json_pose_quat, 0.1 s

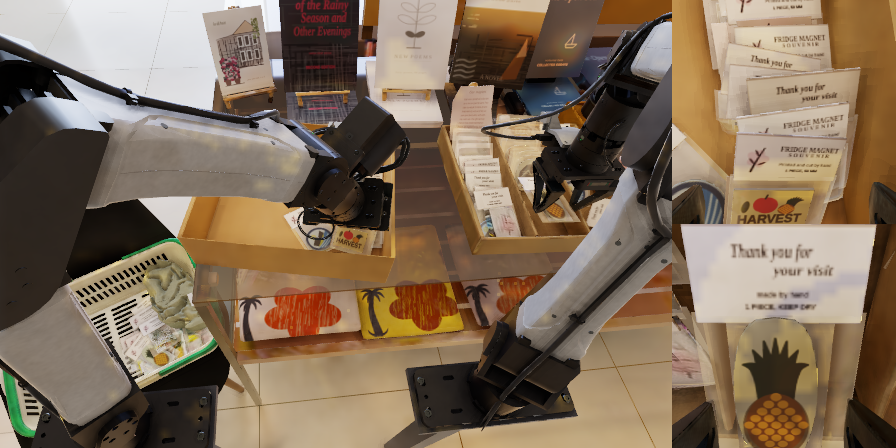R 255 -402 77, -12 3 -99, -2 -100 -3, 60. L 266 -78 73, 42 -29 -86, -29 -94 18, 76. Camera -94 8 572, 56 -9 -82, -10 -99 4
{"right": {"position": [0.255, -0.402, 0.077], "rotation": [0.016, -0.998, 0.007, 0.059], "gripper": 0.060}, "left": {"position": [0.266, -0.078, 0.073], "rotation": [0.122, 0.958, -0.120, 0.232], "gripper": 0.076}}

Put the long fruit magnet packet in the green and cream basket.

{"right": {"position": [0.263, -0.412, 0.090], "rotation": [0.003, -0.999, 0.007, 0.042], "gripper": 0.055}}
